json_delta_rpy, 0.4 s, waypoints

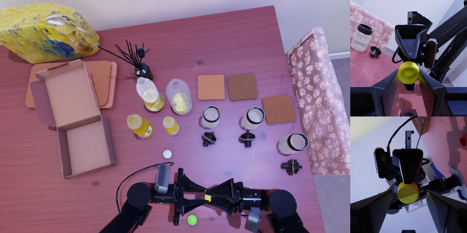R 238 -21 165, 2 100 0, -51 1 -86, 53. L 240 -9 164, -3 -100 -1, -86 2 52, 31. Camera 298 -5 851, 25 12 -96, 1 -99 -12

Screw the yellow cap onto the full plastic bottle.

{"right": {"position": {"x": 2.2, "y": -1.9, "z": -0.7}, "rotation": {"roll": 0.5, "pitch": 0.1, "yaw": 0.5}, "grip": 0.59}, "left": {"position": {"x": 0.7, "y": 0.1, "z": 1.4}, "rotation": {"roll": -0.1, "pitch": -0.4, "yaw": 0.1}, "grip": 0.00}}
